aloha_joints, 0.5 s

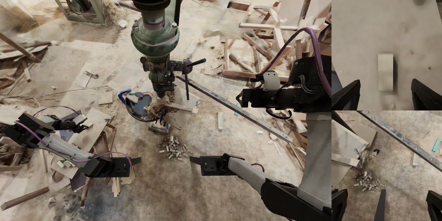R joints -13 74 90 -80 -6 -11, 271 -352 300, 45 1 -89, -1 -100 -1, 90. L joints 58 156 97 -35 20 101, 276 640 -165, 25 -23 -94, -67 -74 0, 58. Camera 64 3 720, 35 -1 -94, -1 -100 1
[1.007, 2.718, 1.700, -0.613, 0.341, 1.755, 0.65, -0.224, 1.299, 1.573, -1.389, -0.110, -0.187, 1.00]

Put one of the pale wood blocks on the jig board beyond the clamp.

[1.012, 2.725, 1.701, -0.616, 0.340, 1.758, 0.64, -0.224, 1.299, 1.573, -1.389, -0.110, -0.187, 1.00]
